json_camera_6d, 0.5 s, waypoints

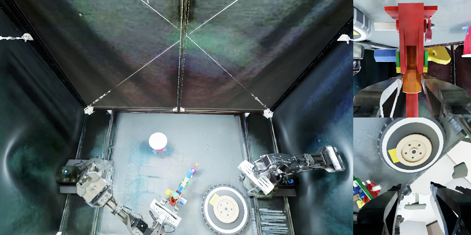R 305 313 932, -16 67 73, 63 64 -45, 42. L -4 381 1011, 49 -51 71, -84 -51 21, 26. Camera 1238, 2 -44 -90
{"right": {"position": [0.305, 0.313, 0.932], "rotation": [0.762, -0.385, 0.521, 0.627, 0.639, -0.446], "gripper": 0.042}, "left": {"position": [-0.004, 0.381, 1.011], "rotation": [-0.249, 0.696, 0.673, -0.836, -0.505, 0.213], "gripper": 0.026}}

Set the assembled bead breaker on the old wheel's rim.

{"right": {"position": [0.305, 0.313, 0.932], "rotation": [0.762, -0.385, 0.521, 0.628, 0.638, -0.446], "gripper": 0.042}, "left": {"position": [-0.001, 0.324, 1.055], "rotation": [-0.383, 0.538, 0.751, -0.418, -0.826, 0.378], "gripper": 0.000}}
